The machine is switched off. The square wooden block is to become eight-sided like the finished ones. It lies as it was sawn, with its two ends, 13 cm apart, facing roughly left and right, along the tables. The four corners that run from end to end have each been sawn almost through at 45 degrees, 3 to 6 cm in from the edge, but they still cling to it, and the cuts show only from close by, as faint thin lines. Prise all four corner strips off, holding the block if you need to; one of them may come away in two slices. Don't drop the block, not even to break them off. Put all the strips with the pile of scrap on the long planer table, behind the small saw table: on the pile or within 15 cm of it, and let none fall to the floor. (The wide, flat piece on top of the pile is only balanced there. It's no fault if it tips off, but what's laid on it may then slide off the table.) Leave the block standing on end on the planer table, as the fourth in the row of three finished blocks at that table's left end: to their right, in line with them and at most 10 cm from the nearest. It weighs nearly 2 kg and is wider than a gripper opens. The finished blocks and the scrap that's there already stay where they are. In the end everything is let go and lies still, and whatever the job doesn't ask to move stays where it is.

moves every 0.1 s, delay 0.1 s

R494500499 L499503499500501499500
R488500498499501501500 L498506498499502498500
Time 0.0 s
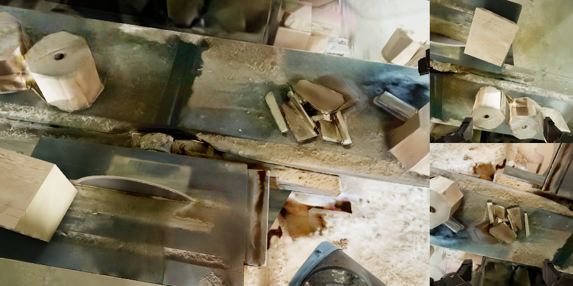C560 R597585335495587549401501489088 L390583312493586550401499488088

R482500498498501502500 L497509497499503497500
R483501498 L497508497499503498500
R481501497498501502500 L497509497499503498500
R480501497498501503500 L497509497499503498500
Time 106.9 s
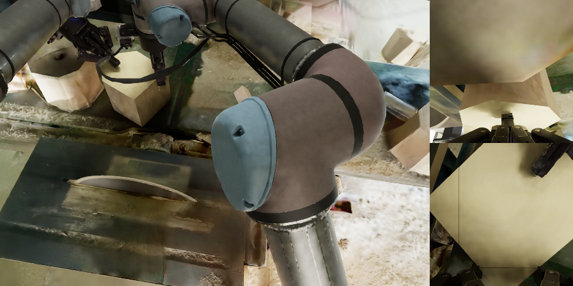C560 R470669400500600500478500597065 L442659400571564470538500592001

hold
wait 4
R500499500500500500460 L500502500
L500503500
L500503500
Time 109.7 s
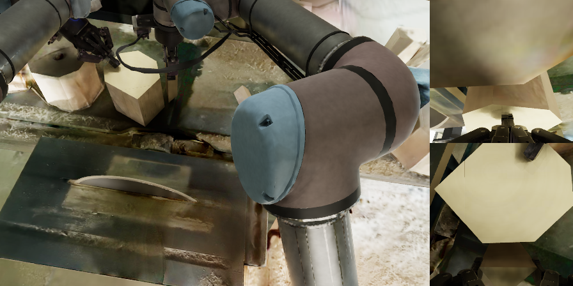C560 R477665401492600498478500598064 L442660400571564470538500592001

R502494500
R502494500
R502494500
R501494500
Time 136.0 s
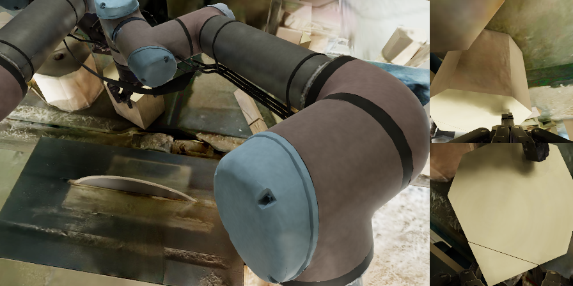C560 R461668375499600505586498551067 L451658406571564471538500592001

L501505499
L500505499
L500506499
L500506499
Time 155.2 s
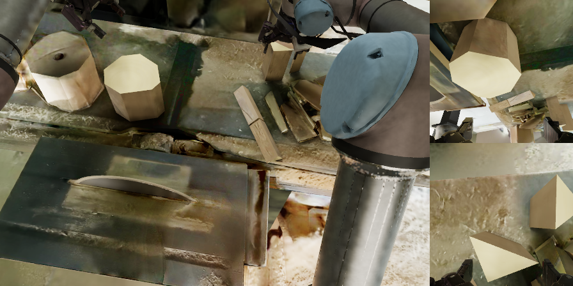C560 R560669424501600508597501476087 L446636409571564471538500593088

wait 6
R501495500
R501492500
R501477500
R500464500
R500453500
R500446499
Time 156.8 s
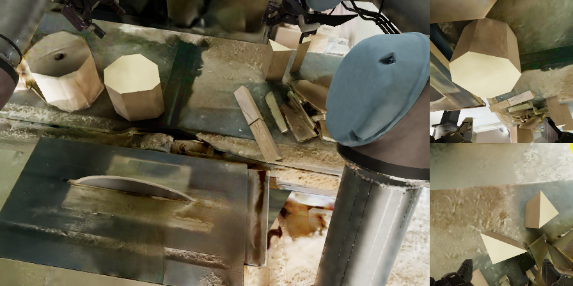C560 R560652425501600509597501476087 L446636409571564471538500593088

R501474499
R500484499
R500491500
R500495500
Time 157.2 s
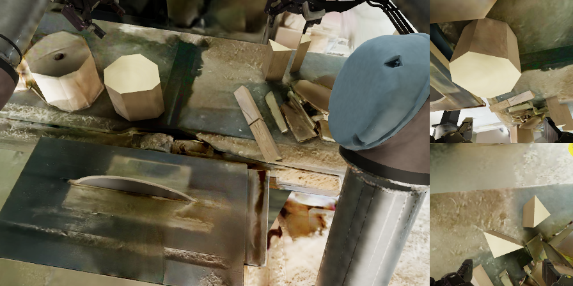C560 R560644424501600509597501476087 L446636409571564471538500593088

R500497500
hold
hold
hold
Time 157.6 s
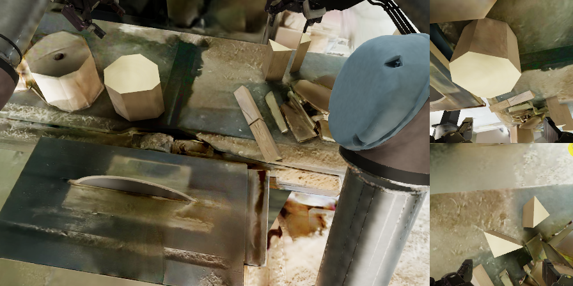C560 R560644424501600509597501476087 L446636409571564471538500593088

hold
hold
hold
hold
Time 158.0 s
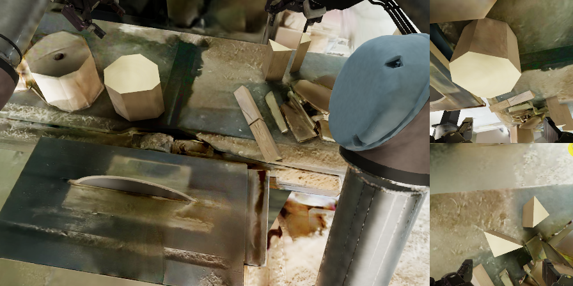C560 R560643424501600509597501476087 L446636409571564471538500593088

hold
hold
hold
hold
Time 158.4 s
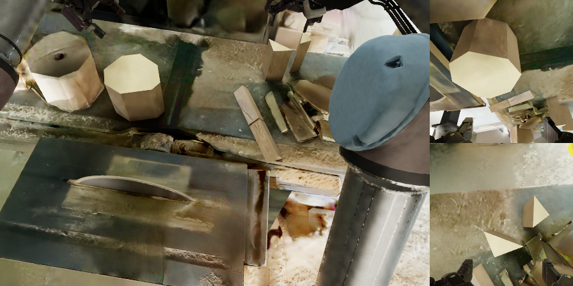C560 R560643424501600509597501476087 L446636409571564471538500593088

hold
hold
hold
hold
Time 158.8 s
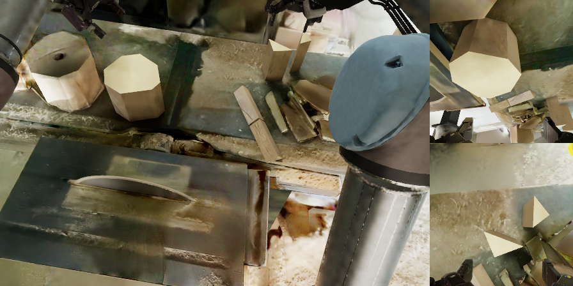C560 R560643424501600509597501476087 L446636409571564471538500593088

done
